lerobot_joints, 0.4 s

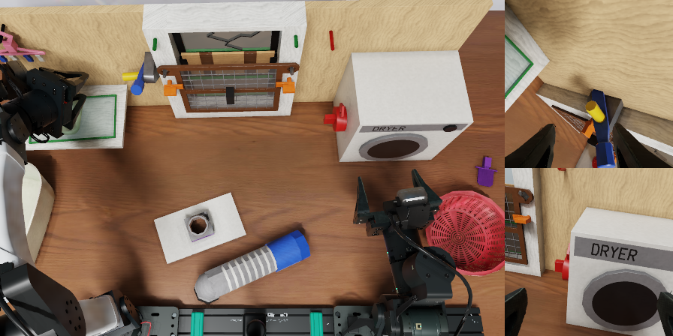R joints 0 0 1 -4 -6 -6, 242 -232 195, 99 10 -6, 11 -99 11, 91. L joints 24 86 71 -33 37 -52, 399 311 248, 73 -34 -59, 49 -32 81, 42. Camera 13 8 914, 33 0 -94, 0 -100 0
{"right_j1.pos": 0.2, "right_j2.pos": 0.4, "right_j3.pos": 1.2, "right_j4.pos": -3.9, "right_j5.pos": -6.3, "right_j6.pos": -6.4, "right_grip.pos": 100, "left_j1.pos": 24.1, "left_j2.pos": 85.7, "left_j3.pos": 70.7, "left_j4.pos": -32.9, "left_j5.pos": 37.3, "left_j6.pos": -51.7, "left_grip.pos": 46}

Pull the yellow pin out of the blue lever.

{"right_j1.pos": 0.2, "right_j2.pos": 0.4, "right_j3.pos": 1.2, "right_j4.pos": -3.9, "right_j5.pos": -6.3, "right_j6.pos": -6.4, "right_grip.pos": 100, "left_j1.pos": 17.1, "left_j2.pos": 92.0, "left_j3.pos": 76.0, "left_j4.pos": -36.5, "left_j5.pos": 38.3, "left_j6.pos": -76.7, "left_grip.pos": 45}
